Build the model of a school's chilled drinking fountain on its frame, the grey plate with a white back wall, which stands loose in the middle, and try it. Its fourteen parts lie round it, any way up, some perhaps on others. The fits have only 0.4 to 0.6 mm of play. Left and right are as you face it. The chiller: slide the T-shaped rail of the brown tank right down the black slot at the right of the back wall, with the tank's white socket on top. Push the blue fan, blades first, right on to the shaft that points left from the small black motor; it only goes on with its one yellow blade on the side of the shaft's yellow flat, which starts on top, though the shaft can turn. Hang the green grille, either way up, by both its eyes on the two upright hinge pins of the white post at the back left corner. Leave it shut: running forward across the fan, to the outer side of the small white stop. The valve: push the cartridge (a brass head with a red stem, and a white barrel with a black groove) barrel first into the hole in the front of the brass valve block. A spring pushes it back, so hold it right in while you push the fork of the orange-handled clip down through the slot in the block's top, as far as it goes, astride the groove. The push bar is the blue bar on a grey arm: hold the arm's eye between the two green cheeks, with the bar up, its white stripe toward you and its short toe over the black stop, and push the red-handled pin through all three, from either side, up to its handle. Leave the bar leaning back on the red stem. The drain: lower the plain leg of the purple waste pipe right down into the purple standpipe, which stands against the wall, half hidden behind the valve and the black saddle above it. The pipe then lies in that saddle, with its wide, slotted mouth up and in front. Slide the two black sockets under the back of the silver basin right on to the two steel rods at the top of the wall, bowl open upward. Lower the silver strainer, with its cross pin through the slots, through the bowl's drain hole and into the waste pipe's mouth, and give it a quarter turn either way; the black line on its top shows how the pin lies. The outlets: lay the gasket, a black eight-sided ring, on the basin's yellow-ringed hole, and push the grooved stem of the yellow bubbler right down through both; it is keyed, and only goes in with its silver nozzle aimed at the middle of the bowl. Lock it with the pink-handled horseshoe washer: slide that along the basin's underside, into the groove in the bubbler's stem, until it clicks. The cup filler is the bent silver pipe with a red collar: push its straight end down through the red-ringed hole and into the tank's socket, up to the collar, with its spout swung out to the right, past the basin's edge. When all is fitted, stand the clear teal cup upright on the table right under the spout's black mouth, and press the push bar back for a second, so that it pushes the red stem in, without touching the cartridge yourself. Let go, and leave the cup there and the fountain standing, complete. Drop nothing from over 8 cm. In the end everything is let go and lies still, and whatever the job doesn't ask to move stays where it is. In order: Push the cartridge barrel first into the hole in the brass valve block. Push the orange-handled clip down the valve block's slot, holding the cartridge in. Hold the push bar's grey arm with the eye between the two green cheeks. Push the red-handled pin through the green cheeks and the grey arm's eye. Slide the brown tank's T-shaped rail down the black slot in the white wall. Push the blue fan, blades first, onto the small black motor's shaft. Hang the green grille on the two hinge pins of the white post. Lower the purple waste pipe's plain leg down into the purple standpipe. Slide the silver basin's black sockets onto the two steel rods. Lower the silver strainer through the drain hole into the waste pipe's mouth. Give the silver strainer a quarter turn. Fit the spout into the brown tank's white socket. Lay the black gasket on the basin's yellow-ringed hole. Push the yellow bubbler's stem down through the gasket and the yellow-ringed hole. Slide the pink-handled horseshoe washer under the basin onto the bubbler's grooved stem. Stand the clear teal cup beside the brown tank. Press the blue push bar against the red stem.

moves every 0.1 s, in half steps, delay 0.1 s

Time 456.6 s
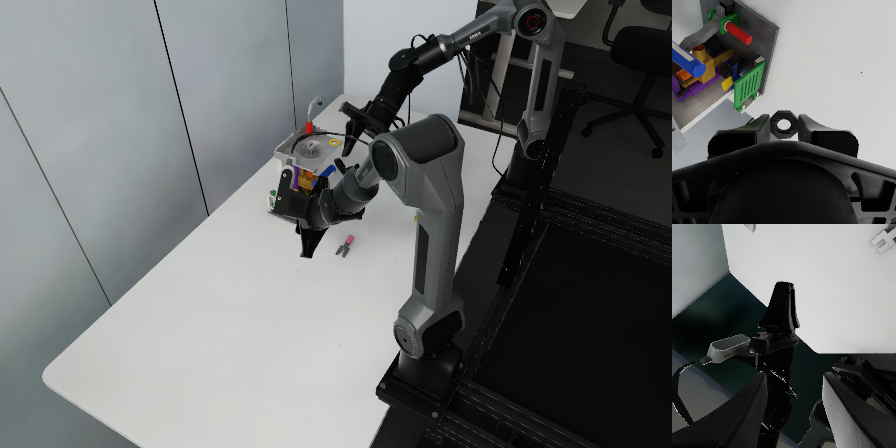C543 R505651460452551428578562492044 L479679446466571562478558422025

L568414532542540529490
L575410530544540528490
L581406527546540527490
L578408522544538523490
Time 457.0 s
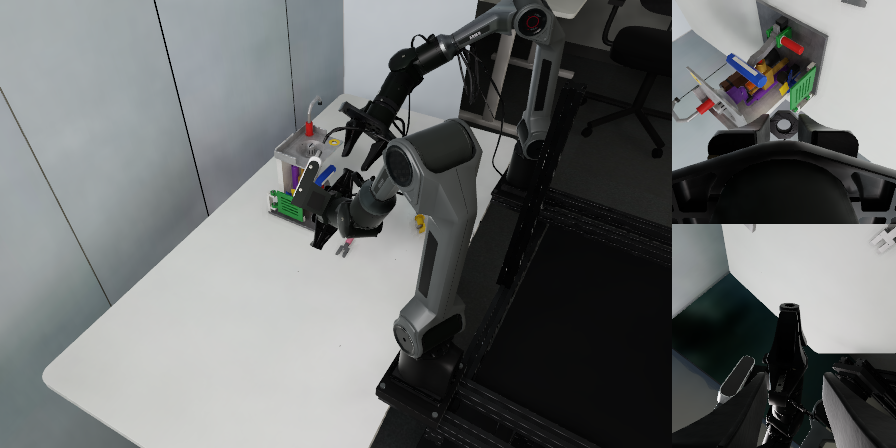C543 R505651460452551428578562492044 L490669450472551581456569442025

L573414518540536521490
L559428514532530516490
L548440511526524513490
L531458510517516509490
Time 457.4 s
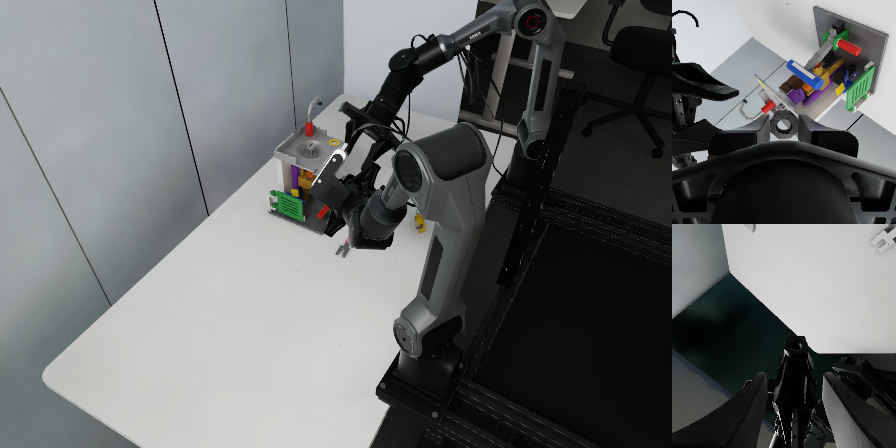C543 R505651460452551428578562492044 L500659452483532593443574464025

L516470507510508506490
L510478506506506506490
L507480505505504504490
L507480505505504504490
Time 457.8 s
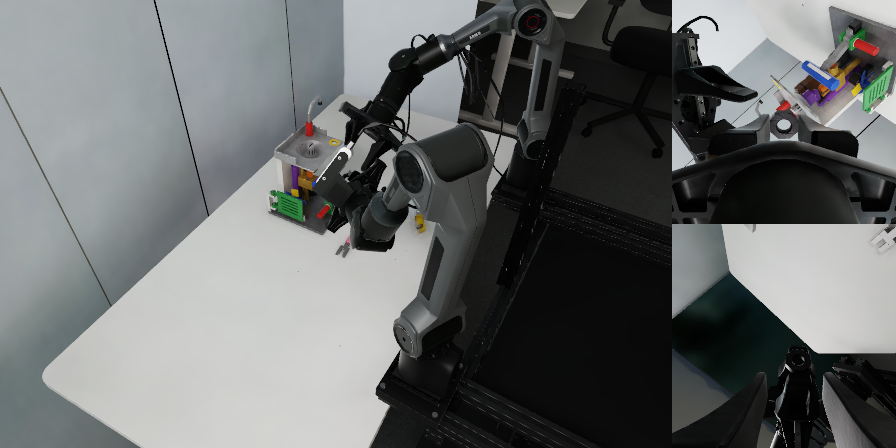C543 R505651460452551428578562492044 L502656452486528595441574469025

L507482505505504504490
L506486506504504502490
L503490505
L502492503
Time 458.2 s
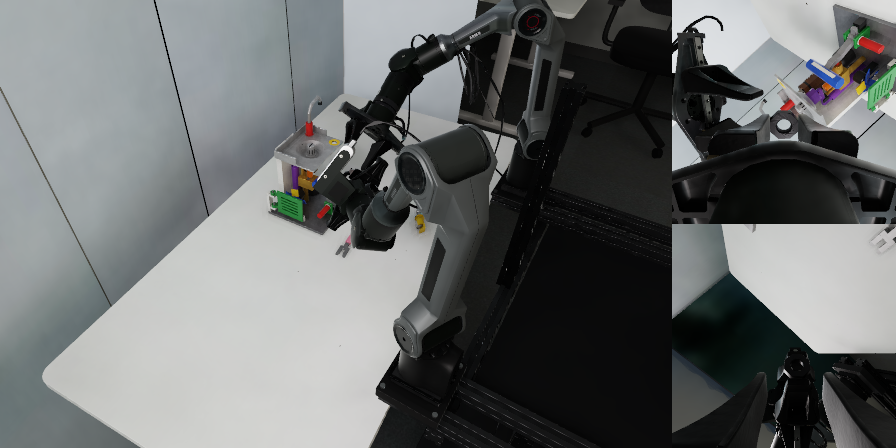C543 R505651460452551428578562492044 L503655452487527595440574471025

L498492504
L498494504
L498496504
hold
